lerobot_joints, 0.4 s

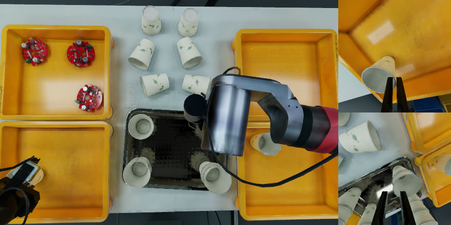R joints -81 -49 72 -107 -71 87 18, 293 -122 134, -7 -11 -99, -48 -87 13, 23. L joints -40 107 -86 -136 26 41 39, 117 401 94, 5 11 -99, -50 -86 -12, 4. Camera 293 8 691, 7 -3 -100, -1 -100 3
{"right_j1.pos": -80.8, "right_j2.pos": -49.0, "right_j3.pos": 71.9, "right_j4.pos": -107.2, "right_j5.pos": -70.7, "right_j6.pos": 87.3, "right_j7.pos": 18.2, "right_grip.pos": 50, "left_j1.pos": -39.9, "left_j2.pos": 106.8, "left_j3.pos": -85.5, "left_j4.pos": -135.9, "left_j5.pos": 26.5, "left_j6.pos": 40.6, "left_j7.pos": 39.2, "left_grip.pos": 9}

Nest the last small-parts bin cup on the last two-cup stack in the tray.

{"right_j1.pos": -77.7, "right_j2.pos": -60.1, "right_j3.pos": 71.1, "right_j4.pos": -112.0, "right_j5.pos": -67.0, "right_j6.pos": 71.1, "right_j7.pos": -13.7, "right_grip.pos": 53, "left_j1.pos": -55.1, "left_j2.pos": 93.5, "left_j3.pos": -75.1, "left_j4.pos": -143.2, "left_j5.pos": 50.6, "left_j6.pos": 66.8, "left_j7.pos": 47.4, "left_grip.pos": 4}
